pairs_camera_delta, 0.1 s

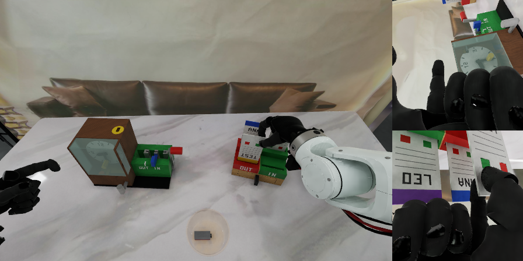R 190 27 571, -66 34 67, -28 72 -64, 1, tips 7 -153 176, 10 -156 167, -8 -135 90, 7 -131 85, 13 -128 73. L -339 118 425, 94 -28 -18, 8 -33 94, 56, tips -42 124 186, -35 192 179, -19 137 89, -7 134 78, 6 123 69. Camera 617, -1 -71 -70

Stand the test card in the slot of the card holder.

R: position x=+0 y=-13 z=-12 rotation rx=+0.3 ry=-0.1 rz=-0.1 grip=-1 thumb thumb_x=+0 thumb_y=+0 thumb_z=+0 index index_x=+0 index_y=+0 index_z=+0 | L: position x=+0 y=+0 z=+0 rotation rx=+0.0 ry=+0.0 rz=+0.0 grip=+3 thumb thumb_x=+1 thumb_y=+0 thumb_z=+0 index index_x=+0 index_y=-1 index_z=+0 ring ring_x=+0 ring_y=+0 ring_z=+0
